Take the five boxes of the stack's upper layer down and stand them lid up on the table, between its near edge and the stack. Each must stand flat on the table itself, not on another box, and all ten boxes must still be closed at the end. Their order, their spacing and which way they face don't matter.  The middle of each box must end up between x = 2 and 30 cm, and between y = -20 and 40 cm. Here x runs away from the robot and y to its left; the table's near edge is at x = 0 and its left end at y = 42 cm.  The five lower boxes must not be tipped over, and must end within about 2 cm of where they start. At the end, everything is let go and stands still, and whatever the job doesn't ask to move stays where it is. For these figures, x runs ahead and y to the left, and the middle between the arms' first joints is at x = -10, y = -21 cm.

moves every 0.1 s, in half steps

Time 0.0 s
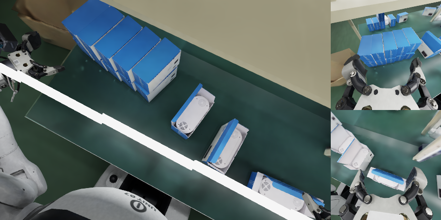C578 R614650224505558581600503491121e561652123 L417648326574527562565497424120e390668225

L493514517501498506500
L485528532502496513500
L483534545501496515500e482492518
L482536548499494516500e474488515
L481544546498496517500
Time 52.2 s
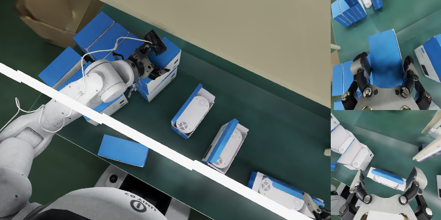C578 R614650224505558581600503491121e561652123 L496674332558559556562514422090e394659261

L498492505
L497492504
L497492504
L500492504
L501494502
L501494502
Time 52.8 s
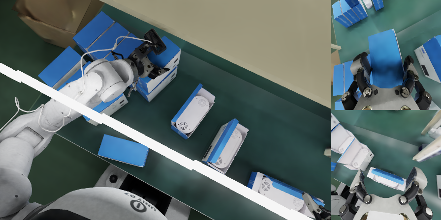C578 R614650224505558581600503491121e561652123 L496673332558559557562514423090e394658262

hold
hold
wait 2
L493500477500512500490
L488500455500524500490
L480504439500530500490
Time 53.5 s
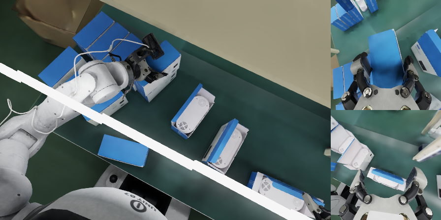C578 R614650224505558581600503491121e561652123 L494672326564558550553514416090e389657260

L479504432500532500490
L478504430500534500490
L478502430500534500490
L476504431499532503490
L477504429499532503490
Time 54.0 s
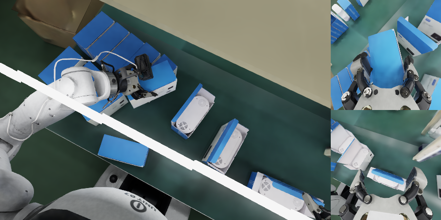C578 R614650224505558581600503491121e561652123 L489672309577558528525514404090e375650255

L477504429500534500490
L478506430500534500490
L477516433499532503490
L477522433498532501490
L479540441498530501490
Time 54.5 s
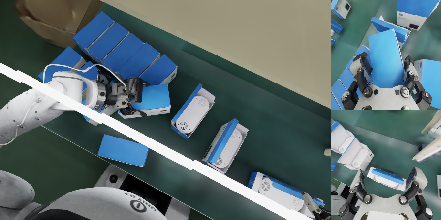C578 R614650224505558581600503491121e561652123 L484674292582557505495515401090e365643251

L479554450498526501490
L480564456496522502490
L481568458495522503490
L483570462496522502490
L483568464496522500490e496492506
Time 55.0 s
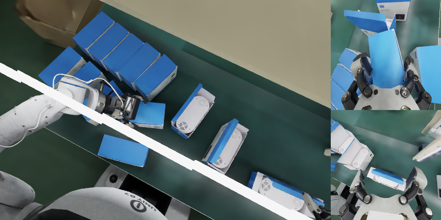C578 R614650224505558581600503491121e561652123 L479689282581557488474516405090e364643248

L483568464494520501490e497486515
L481570467497518504490
L489558479496510502490
L496546488e504494516
L500532496e499484525
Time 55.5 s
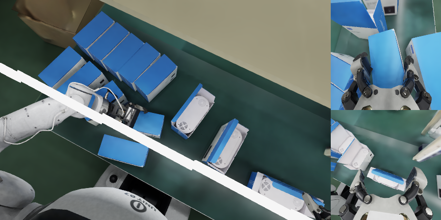C578 R614650224505558581600503491121e561652123 L477702277579557479465514408090e365642250

L495526498
L498514496498500501520
L498508496498500501520
L500504496500500500517
L498504496
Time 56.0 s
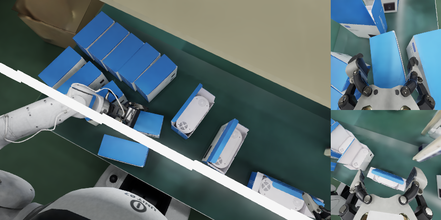C578 R614650224505558581600503491121e561652123 L477704278579558479464515408108e365641252

L497504495
L497506495
L498506496
L496484497
L496464500
L479444507500502500511e473432525
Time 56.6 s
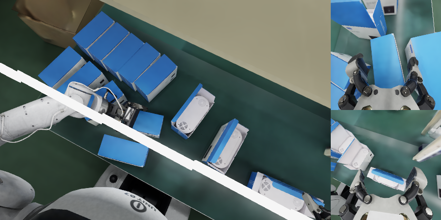C578 R614650224505558581600503491121e561652123 L476699277579557478465513407110e363637253

L463436510500502500511e465404529
L458438515504500503508
L469438509
L489450501
L508464498
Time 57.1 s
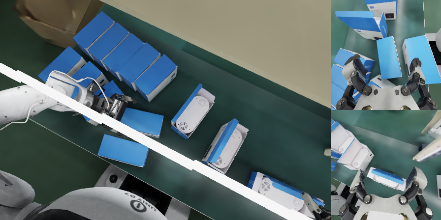C578 R614650224505558581600503491121e561652123 L469685279579558478465513407119e357618258

L510480497
L504490500
hold
hold
hold
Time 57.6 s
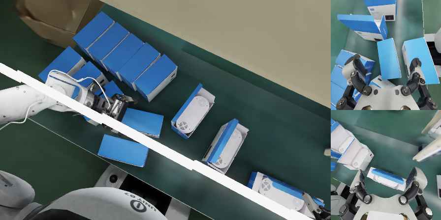C578 R614650224505558581600503491121e561652123 L470683279578558478464513407119e357617258

hold
hold
hold
hold
hold
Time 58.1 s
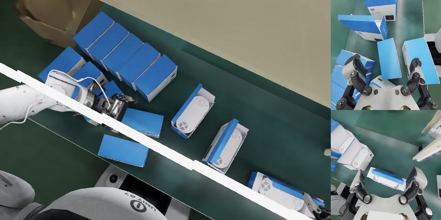C578 R614650224505558581600503491121e561652123 L470683279579558478464514408119e357617258

hold
hold
hold
hold
hold
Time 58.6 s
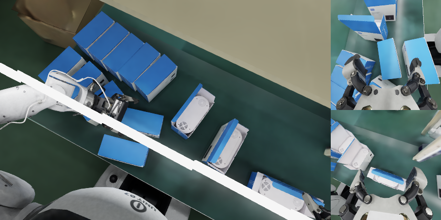C578 R614650224505558581600503491121e561652123 L470683279579558478464514408119e357617258

done
